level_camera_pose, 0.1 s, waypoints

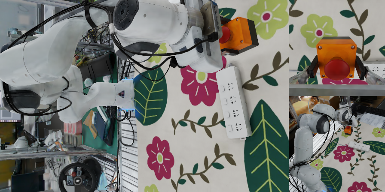R -409 554 157, 0 100 -1, 20 -1 -98, 72. Camera 673, -83 56 0, 56 83 0
R398639289500600499520499402072

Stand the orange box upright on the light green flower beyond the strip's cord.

R403641296500600500526500404061
